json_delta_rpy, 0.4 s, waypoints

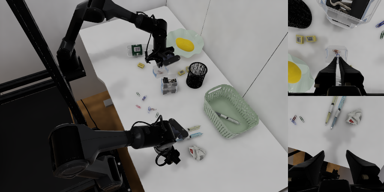R 206 -296 108, 14 10 -99, 31 -95 -5, 64. L 388 106 70, 5 -1 -100, -100 -6 -5, 7. Camera 38 -514 883, 21 50 -84, 92 -40 -1

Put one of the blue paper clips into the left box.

{"right": {"position": {"x": 0.3, "y": -0.2, "z": -0.8}, "rotation": {"roll": -0.3, "pitch": -0.4, "yaw": -0.5}}, "left": {"position": {"x": 8.9, "y": 0.4, "z": -10.0}, "rotation": {"roll": -0.5, "pitch": -0.1, "yaw": -1.7}, "grip": 0.01}}
